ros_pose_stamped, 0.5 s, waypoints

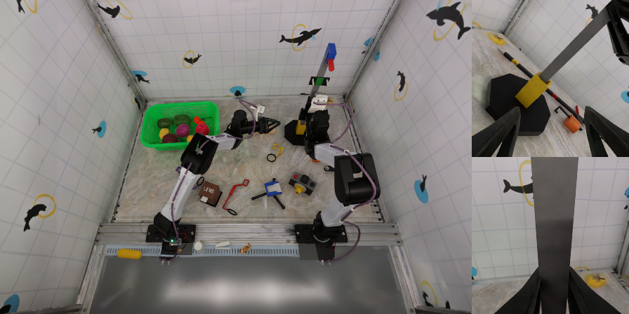R 496 -286 251, 99 -10 2, -10 -99 -1, 20. L 479 -151 123, 21 -98 -2, -73 -17 66, 56. Camera -177 1 945, 50 4 -87, 1 -100 -4
right_pose: {position: {x: 0.4961, y: -0.2860, z: 0.2510}, orientation: {x: 0.697, y: -0.041, z: 0.715, w: 0.032}}
right_gripper: {position: 0.0201}
left_pose: {position: {x: 0.4786, y: -0.1507, z: 0.1226}, orientation: {x: 0.678, y: -0.223, z: 0.351, w: 0.606}}
left_gripper: {position: 0.0558}

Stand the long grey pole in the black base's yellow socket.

right_pose: {position: {x: 0.4986, y: -0.2831, z: 0.1974}, orientation: {x: 0.729, y: -0.037, z: 0.683, w: 0.034}}
right_gripper: {position: 0.0000}
left_pose: {position: {x: 0.4786, y: -0.1506, z: 0.1228}, orientation: {x: 0.678, y: -0.223, z: 0.351, w: 0.606}}
left_gripper: {position: 0.0557}
